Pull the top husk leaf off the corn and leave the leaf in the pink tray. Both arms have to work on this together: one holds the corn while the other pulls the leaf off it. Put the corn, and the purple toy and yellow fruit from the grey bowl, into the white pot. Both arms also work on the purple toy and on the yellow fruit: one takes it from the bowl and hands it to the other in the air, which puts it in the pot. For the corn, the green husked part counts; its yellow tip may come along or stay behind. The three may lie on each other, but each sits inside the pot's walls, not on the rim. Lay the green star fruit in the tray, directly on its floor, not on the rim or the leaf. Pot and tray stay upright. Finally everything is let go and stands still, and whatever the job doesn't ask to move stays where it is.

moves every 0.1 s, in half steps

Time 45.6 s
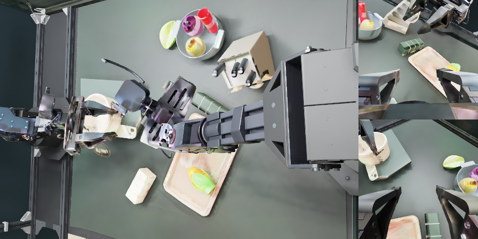C556 R385648276433560543441493419055 L354648263590544503479537591055

R505490488500502498500 L504494498508506504500
R509480478 L508486496516512507500
R518472449500502498500 L517480487518516509500
R521468431 L527476483516518507500
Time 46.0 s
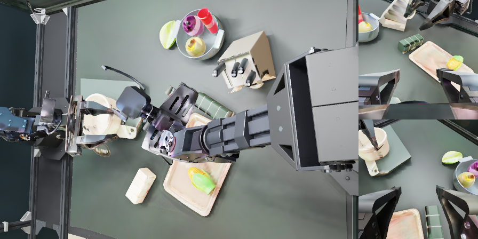C556 R388648271436563544440495420055 L354648262587550501484526595055

R522468423500502500500 L531476481514518505500
R526474423 L535484476514520507500
R526478423500504500500 L539486474512520509500
R524480425 L541486472510520508500
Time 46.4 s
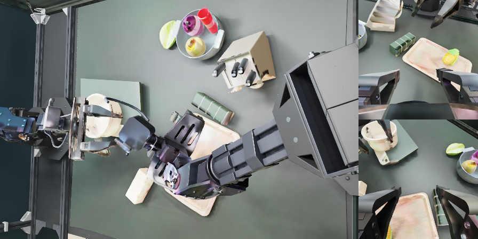C556 R393646258438564546439497421055 L359647258583555495495515599055

R524482423 L543490470510522508500
R524486421498502502500 L545490470510522508500
R524488421498502500500 L547492470510522506500
R522492421 L547494468510524506500
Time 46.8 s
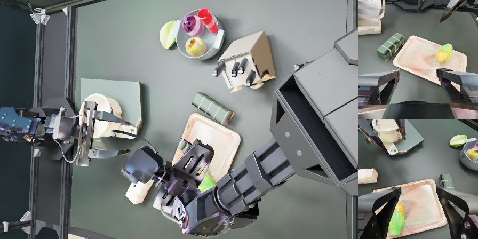C556 R399645245439565546438497422055 L366648253578561488508509599055

R522496419500504500500 L548496466510526506500
R522498419 L548494466508526504500
R522504419500502500500 L548496464504526502500
R520508419498502500500 L548498466502526502500
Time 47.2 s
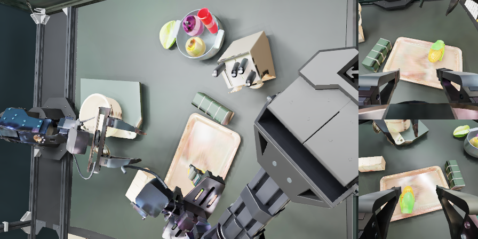C556 R403646231441566547436499423055 L373651248573566479526502597055

R520512421498504500500 L548498466500524502500
R509530434498504498500 L550502464502526502500
R501550446500504496500 L554506459502532500500
R494542464 L543502468500526498500
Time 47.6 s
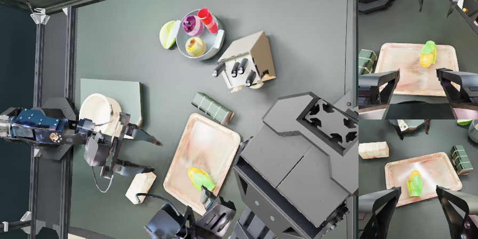C556 R406654221445567549434501425055 L381655242566569469543501590055

R485540485 L543506468498526498500
R478540501 L548510466498532496500
R480528507 L535502472498524496500
R488512511 L531500477496522496500
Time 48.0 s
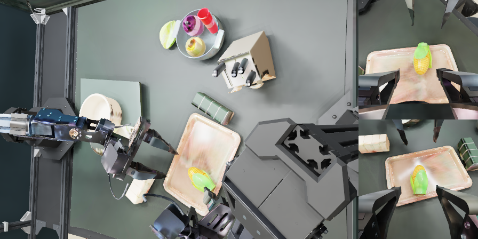C556 R403660220445568548435501424055 L386661237559570459557500582055

R496502506 L529502479496522494500
L527506479496522494500
R498498502 L523502481496512494500
R498496502 L521496485496506494500
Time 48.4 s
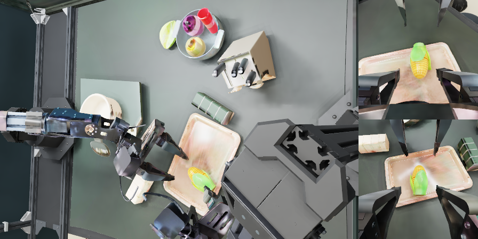C556 R403661221445568548435501424055 L389666235554569453566500576055

R498496502 L519492485496502494500
R498496502 L517490485496500494500
R498496502 L515488483496500494500
R498496502 L515488485
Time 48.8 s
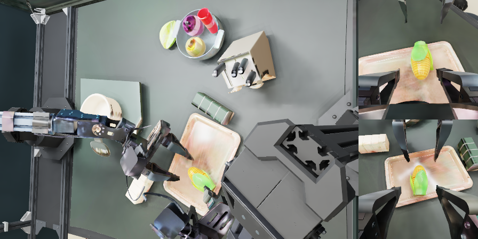C556 R403661221444568548435500424055 L391669235555569452565501576055

R498496502 L517488483
L515484483
L511480483
L509474484498504494500
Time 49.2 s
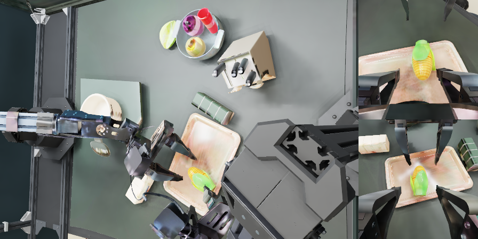C556 R403660221444568548435500424055 L392670235555569452565501576055

L507474484498504494500
L507474484498504494500
L507474484498502494500
L507474484
L507474484498504496500
L507474484498504496500
L507472484498502494500
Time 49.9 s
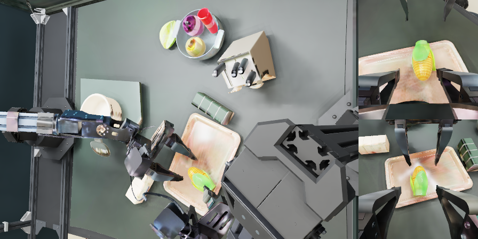C556 R403660221444567549435500424055 L392670235555569452565500576055

L505474484498502494500
L505472484496502494500
L505474484496502496500
L505474484
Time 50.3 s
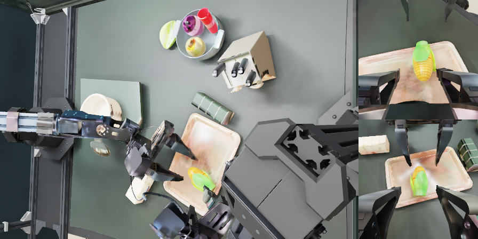C556 R403660221444567548435500424055 L392670235555569453565500576055

L503476484
L505474484498502494500
L505474484498502494500
R494512506 L511486477496502494500
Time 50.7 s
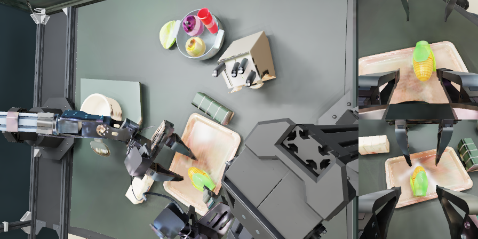C556 R402660221444567548434500424055 L392671234555569453565501576055

R490522508 L517496471496504494500
R491530512 L518502467496504494500
R494526508 L515490473498504494500
R496524506 L515486475496502492500
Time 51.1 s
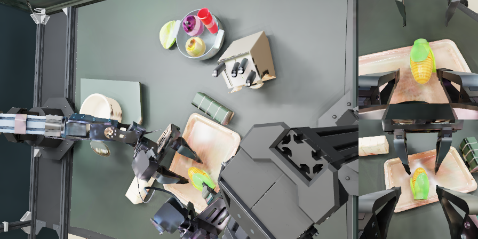C556 R401663222444567548434498425055 L393675232555569452566501575055

R496522506 L515484475496502492500
R498524506 L515486475496502494500
R498524506 L517486473498504492500
R498524508 L515486475498504492500
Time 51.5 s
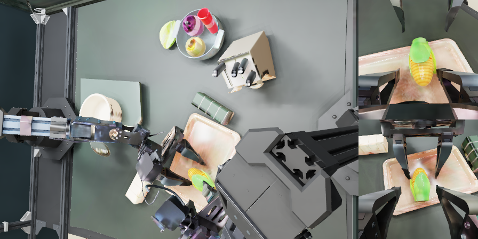C556 R400665223443567548434498425055 L394677231555568451566500575055

R498524508 L515486475496502494500
R498520506 L515482481496502494500
R502516504 L511478483498502494500
R502512502 L509474484498502494500
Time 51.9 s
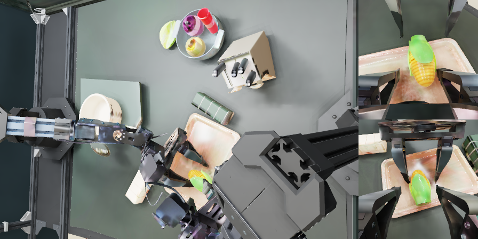C556 R399666224443567548434498425055 L395679230555568451566500575055

R504510502 L509472486498502494500
R504510502 L509472484498502494500
R504510502 L509472484498502494500
R504510502 L507472484496502494500
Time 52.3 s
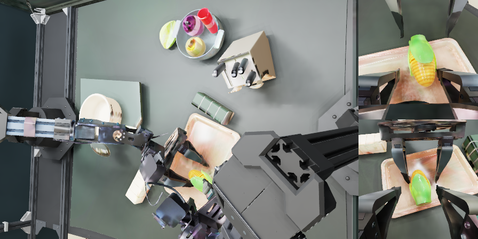C556 R399667224444567548434499425055 L395679230555568452566500575055

R504510502 L507472482496504494500
R504508502 L507474484498504494500
R502504500 L507474484498502494500
L509472486498502494500
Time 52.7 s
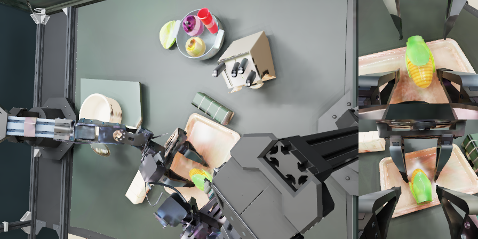C556 R399667224444567548434500425055 L395679230555568451566500575055

L507472486498502494500
L507472484498502494500
L507472484496504494500
L501470482496504494500
L497468480496502494500
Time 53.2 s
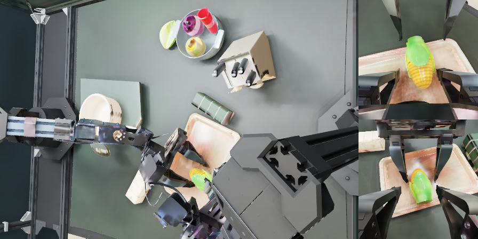C556 R399668224444567549434500425055 L395679230555567451566500575055

L495470482
L497468482
L501464480498504494500
L503464482498504494500
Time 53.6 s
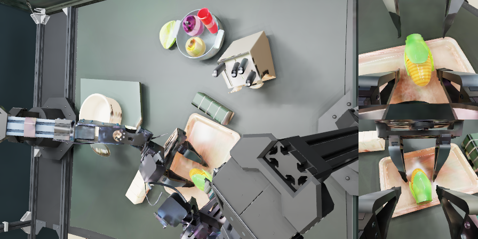C556 R399668224444567549434500425055 L395679230556567451565500576055

L503464482498504494500
L501466482498504494500
L503464482498504494500
L503464482498504494500
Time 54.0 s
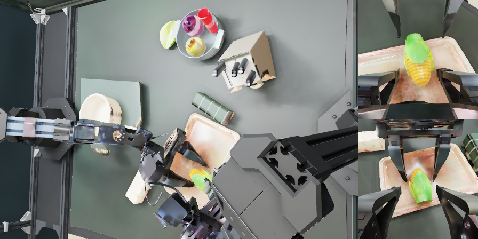C556 R399668224444567549434500425055 L394679230555568452566500575055

L505464482498502494500
L505464480498502494500
L505464480498504492500
L505464480496504492500
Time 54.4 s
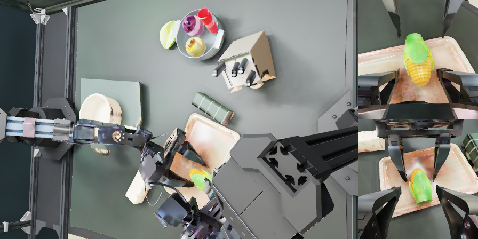C556 R399668224444567549434500425055 L394679230555568452566500575055

L505464480496504492500
L503464482498504494500
L503466482498502494500
L503466482496502494500
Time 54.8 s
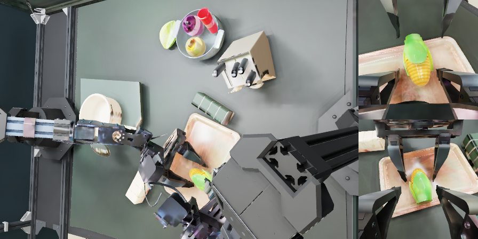C556 R399668224444567549434500425055 L394679230555568452566500575055

L503466482496502494500
L503464482496504494500
L503466482496504494500
L503466484498502494500
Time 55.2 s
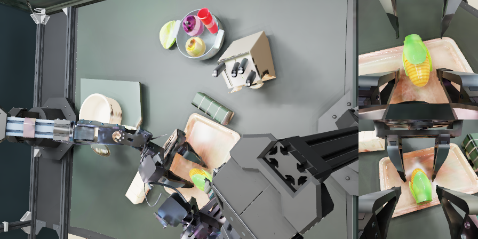C556 R399668224444567549434500425055 L394679230555568451566500575055

L505466486498502494500
L505464484498502494500
L505464484496502494500
L505464484496502494500
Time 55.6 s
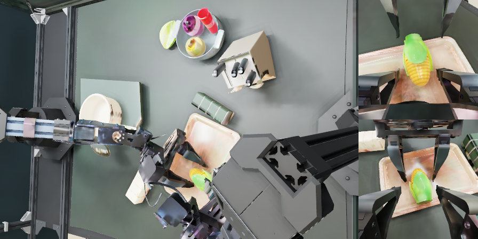C556 R399668224444567549434500425055 L394679230555568452566500575055

R498500500498496498500 L505460480496494494500
R498502500496488494500 L505456478496484494500
R496500502492484492500 L509458476498484494500
R498500508492484490500 L515458473496488494500
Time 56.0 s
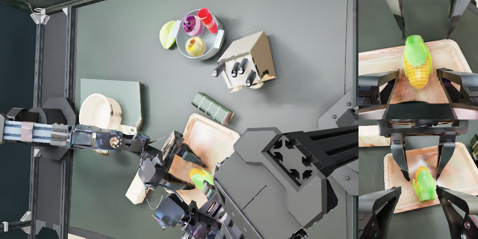C556 R399668222443571542440500420055 L395679229558569457560500580055

R498500510494486492500 L517458475496490494500
R502500510496488494500 L521460477496490494500
R502498508496490494500 L525458475496492492500
R502500508496492494500 L523460473496494492500
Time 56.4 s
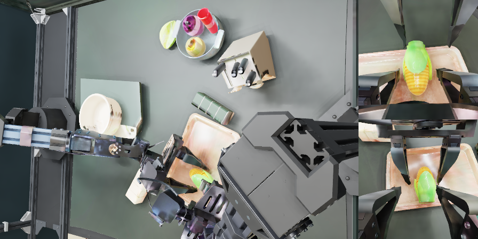C556 R398668223443574536447500415055 L397678228561568460554501584055

R502500510 L517466477498496494500
R502500510 L513470481498498494500
R502502510 L511470481498502494500
R504502508 L509470482496502494500
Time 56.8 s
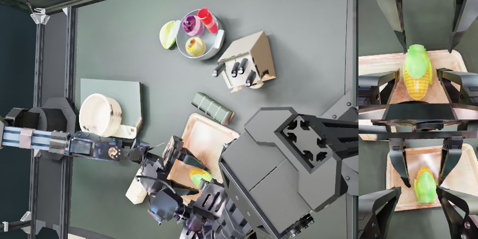C556 R398668223443575534448500415055 L398677227562569462552500585055

R504500510 L507472482496502494500
R504502510 L507470482496502494500
R504502510 L505474482498502494500
R502500508 L505474482498504494500
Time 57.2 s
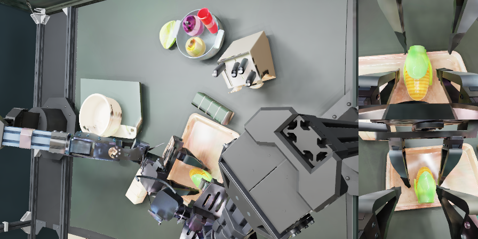C556 R398668223443575534448500415055 L398677227563568462552500586055

R502500508 L507472484496504494500
R502500508 L505474482496504496500
R502500508 L505472482496502496500
R502500508 L507472486
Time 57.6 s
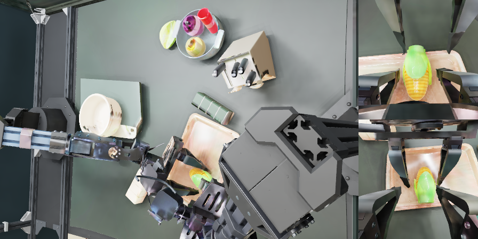C556 R398668223443575534448500415055 L398677227562568462552500585055

R504502508 L507472486498502494500
R502500506 L507472486498502494500
R504500506 L507472484496502494500
R502500506 L507472484496502494500
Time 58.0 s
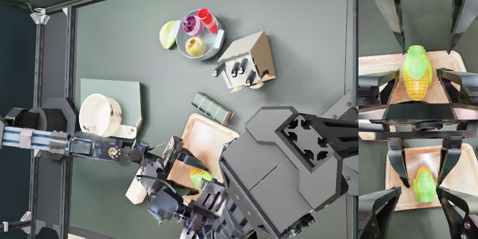C556 R398668223443575534448500415055 L398677227562568462552500585055

R502500506 L507472486498502494500
R500500508 L505472486
R502500506 L505472484498502496500
R502500506 L507474484496502496500
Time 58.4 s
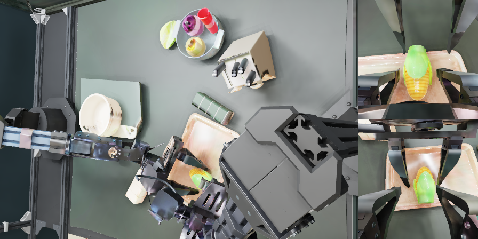C556 R398668223443575534448500415055 L398677227562568462552500585055

R502500506 L507474484496502494500
R502500506 L507470484496502494500
R502500506 L507472484498502494500
R502500506 L505472484498502494500
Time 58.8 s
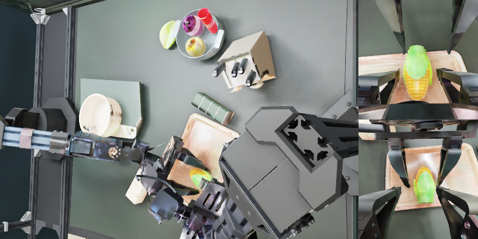C556 R398668223443575534448500415055 L398677227563568462552500586055

R502500506 L505472484496502494500
R502500506 L507472482496504494500
R502500506 L505472484498504496500
R502500506 L505474486
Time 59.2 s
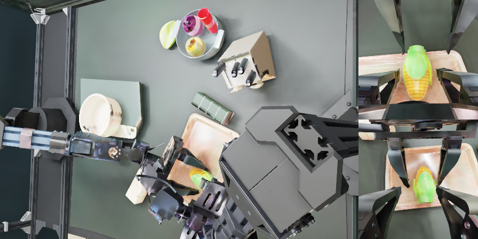C556 R398668223443575534448500415055 L398677227562568462552500585055

R500500506 L507472486498502494500
L507470484496502494500
L507472484496502494500
L507472484496502494500
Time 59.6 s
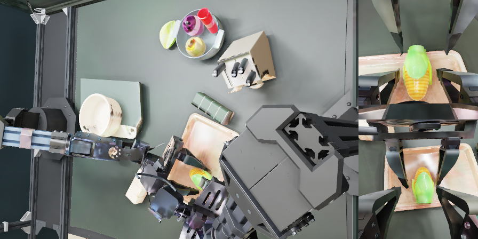C556 R398668224443575535448500415055 L398677227562568462552500585055

L507472484498502494500
L507472486
L505472484496502496500
L505472484496502496500
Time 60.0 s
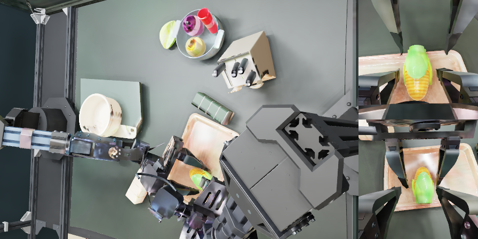C556 R398668224443575535448500415055 L398677227562568462552500585055

L507472484496502494500
L507472484496502494500
L507472484496502494500
L505472484498502496500
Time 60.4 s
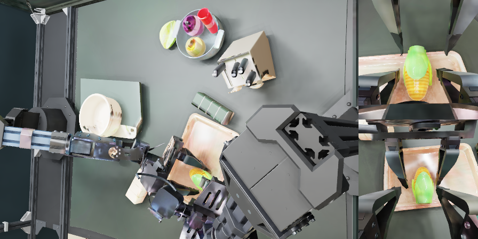C556 R398668224443575535448500415055 L398677227563568462552500586055

L505474484498502496500
L507472484498504494500
L507470484496504494500
L507470484496502494500
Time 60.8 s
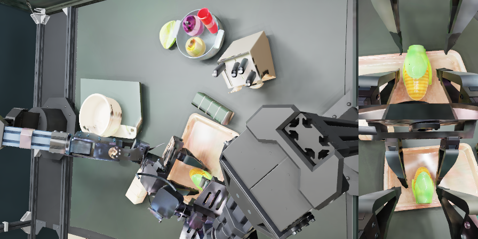C556 R398668224443575535448500415055 L398677227562568462552501585055

L507472484498502494500
L507472486498502494500
L507472484498502494500
R498506502 L507472484498502494494
R496510504 L507472484496504494494
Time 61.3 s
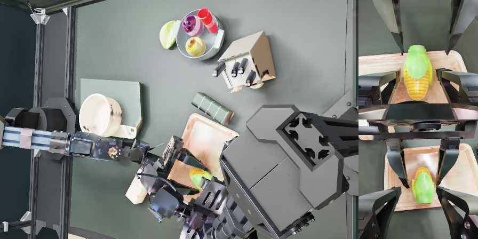C556 R398668224443575534448500414055 L398677227562568462552500586051

R494514506 L507472482496504494488
R494520506 L505472482498502494488
R494522506 L507472486498502494488
R496522506 L505472484498502496488
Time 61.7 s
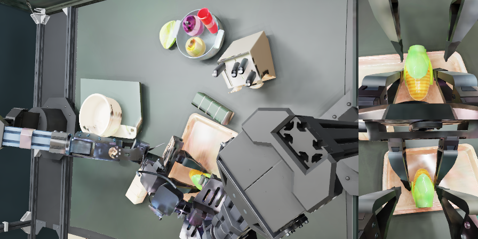C556 R397670225443575534448499414055 L398677227563568462552500586041

R498516504 L505472484496504496488
R500512502 L505472484496504494488
R502508500 L507472484496502494494
R502510500 L507472486498502494494
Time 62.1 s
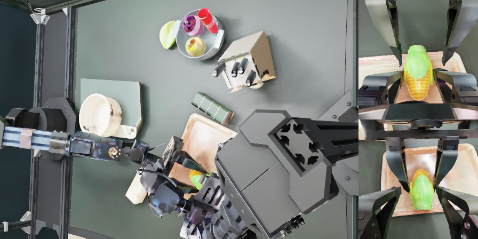C556 R396671225443575534448499414055 L398677227562568462552500585040

R502510502 L505474486498502496494
R502508500 L505474486498502496504
R500506500 L507472484496502494500
R502506502 L507472484496502494500
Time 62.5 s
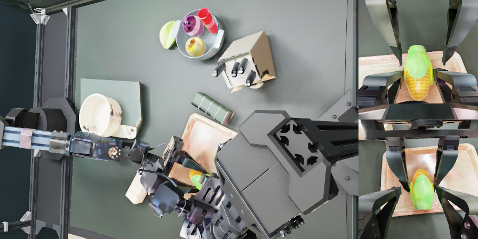C556 R396671225443575534448499414055 L398677227562568462552500585040

R502508502 L507472484496502494500
R502508500 L505474486
R502508500 L505474486
R502506500 L505474486
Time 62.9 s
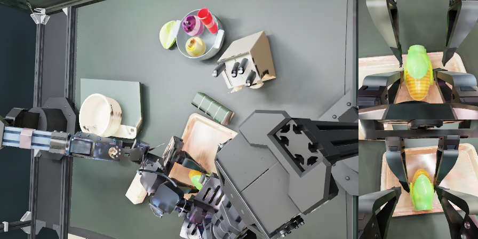C556 R396671225443575534448500414055 L398677227563568462552500585040

R502508500 L505474486
R502508500 L505474486
R502508500 L505474486
R502508500 L505474486
R502508500 L505474486
R500506500 L505474486
L506476490
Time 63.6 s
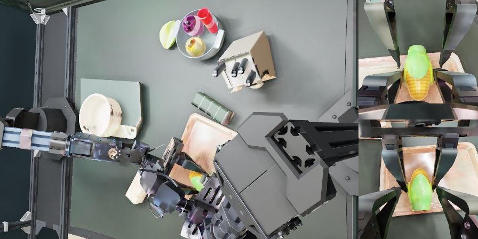C556 R397672225443575534448500415055 L398677226562568461553500585040

L506478494
L506478496
L506478496
L506478496
L506478496
L506478496
L506480496
L506480498
L506482498
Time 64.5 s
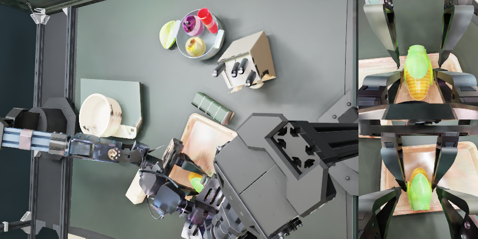C556 R397672225443575534448500414055 L398677225562568460553500584040

L506484498
L506482498
L506482498
L506482498
L506482498
L506482498
L506484500
L506484498
L506484498
L506484500
R500498500 L504490500
R500498496 L502498500500500500500
R498496494 L500502502
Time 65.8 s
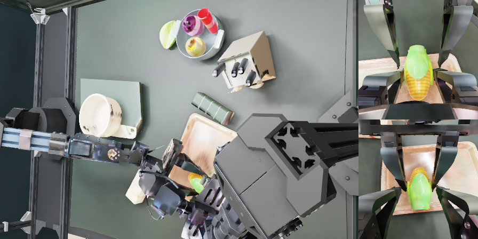C556 R397672225443575534448500415055 L398676225562567460554500584040

R498496490500498500500
R497494486
R497496488
R500496490 L502504506
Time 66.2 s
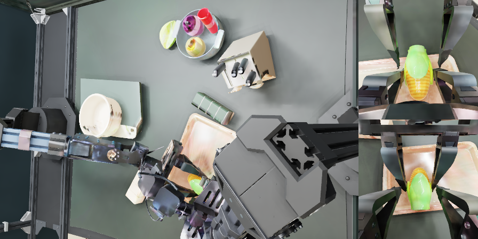C556 R397671224443575535448500415055 L397676224562567460554500584040

R500498492 L502504506
R500498494 L502504506
R500498492 L502504506
R500498492 L502504506
R500498492 L502504506
R500498492 L502504506
R500498492 L502504506
R500498492 L500504504
R498498492 L500504504
R498498492 L500504504
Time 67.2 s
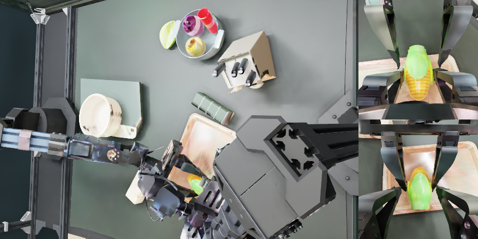C556 R397671224443575535448500415055 L397676224562567460554500584040

R500498494 L500504504
R500496492 L500504504
R500494492 L500504504
R500492494 L500504504
R500494494 L500504504
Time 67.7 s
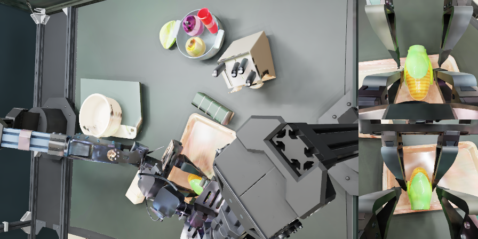C556 R397671224444575535448500415055 L398676224562567460554500584040

R498494494498498502494 L500504504
R498492494498498502494
R498494494498498502488
R500494494498498502488 L498504498
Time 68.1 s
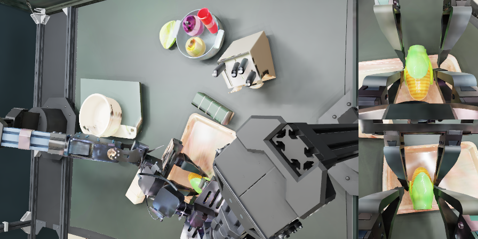C556 R397671224444575535448500415043 L398676225563567460554500584040

R500494494498498502488 L498504496
R498494492498498502488
R500494494500498502488 L500504502
R498494492498496502488 L500504502
